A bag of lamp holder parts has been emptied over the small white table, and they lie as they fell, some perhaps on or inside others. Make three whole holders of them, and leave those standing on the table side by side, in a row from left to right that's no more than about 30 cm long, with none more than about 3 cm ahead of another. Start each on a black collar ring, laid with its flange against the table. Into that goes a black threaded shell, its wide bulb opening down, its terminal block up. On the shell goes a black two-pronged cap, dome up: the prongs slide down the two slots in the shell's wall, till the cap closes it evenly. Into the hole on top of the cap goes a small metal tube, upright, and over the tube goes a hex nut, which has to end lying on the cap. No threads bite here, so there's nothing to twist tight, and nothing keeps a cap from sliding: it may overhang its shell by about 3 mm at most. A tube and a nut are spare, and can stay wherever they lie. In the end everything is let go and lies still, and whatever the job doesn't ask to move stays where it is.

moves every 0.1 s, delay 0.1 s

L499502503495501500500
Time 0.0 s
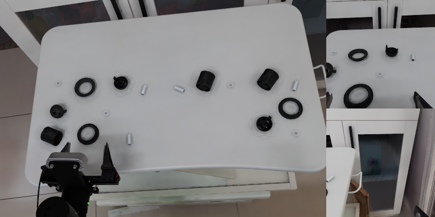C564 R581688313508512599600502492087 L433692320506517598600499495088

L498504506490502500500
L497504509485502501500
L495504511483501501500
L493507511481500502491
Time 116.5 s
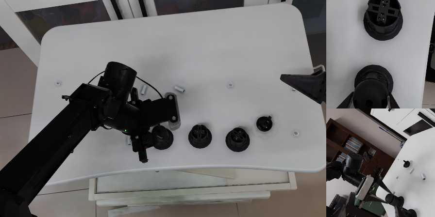C564 R536669341405496532513586549049 L471702328542591507515501401035

hold
L499500499500500501514
L499500498499500501514
L498495497499501502512
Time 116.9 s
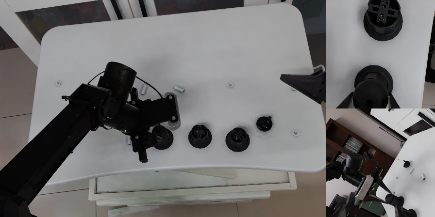C564 R536669341405496532513586549049 L471702328542591507515501401046

L497490495
L488486508500506505500
L480485520500510507500
L474492528501511509500
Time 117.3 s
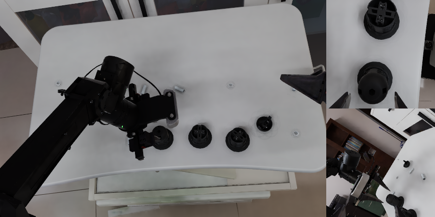C564 R536669341405496532513586549049 L469697332539592505509502400048

L474498526500511509500
L479500522500509507500
L479500523500510507500
L477500526501511509500
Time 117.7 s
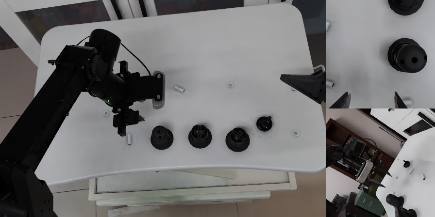C564 R536669341405496532513586549049 L462696341533594502498503400048

L483502517501508507500
L484503515500508507500
L482502520500510508500
L480503523501512509500
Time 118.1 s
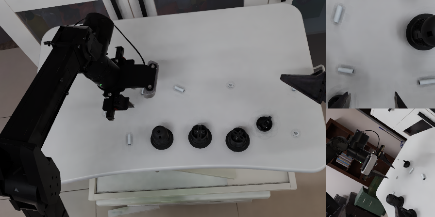C564 R536669341405496532513586549049 L456695350527596502487505401048

L479504520501512510500
L483504517500513510500
L484505516500513510500
L486506513500512510500
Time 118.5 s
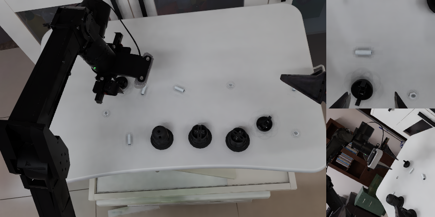C564 R536669341405496532513586549049 L450697360516599501470506405048

L487505511501511509500
L490504507500508507500
L492504505500507506500
L493505505500506506500
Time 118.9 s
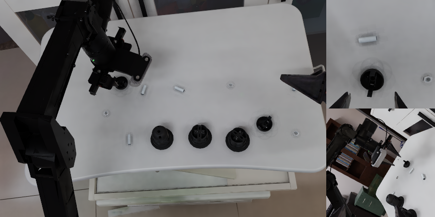C564 R536669341405496532513586549049 L447698364510599502460506409048

L493505505500506506500
L494504504500506506500
L495506503500506506500
L496507502500507506500
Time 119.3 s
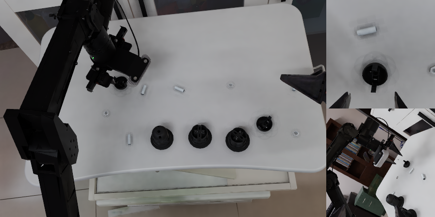C564 R536669341405496532513586549049 L445699366505600503453505412048

L498508502500507506500
L498506500499504504500
L498504499499502503500
L498503499
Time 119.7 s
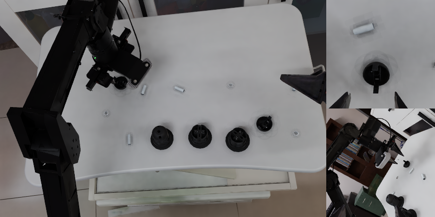C564 R536669341405496532513586549049 L445701367501600504447504415048

L498502499
L498502499
L498502498
L499502498
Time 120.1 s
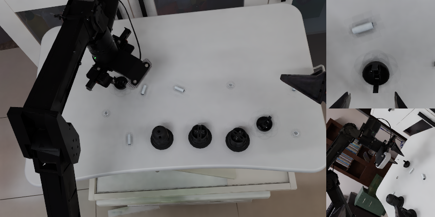C564 R536669341405496532513586549049 L445701367500600504447503415048

hold
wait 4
L500503501
L500506502
L501507503501500500500
